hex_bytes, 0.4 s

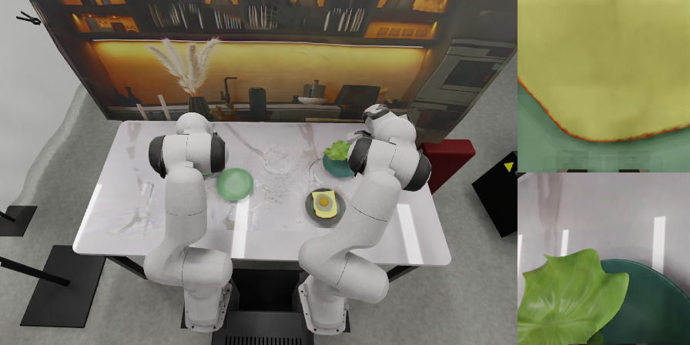R 424 1094 811, -60 79 12, 80 60 3, 8. L -233 1147 781, 31 94 -14, 27 5 96, 15. Camera 1183, -2 85 53, 100 2 0

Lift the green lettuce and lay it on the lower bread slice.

800800800800800800EC681E8008377FE7FB7FACA1
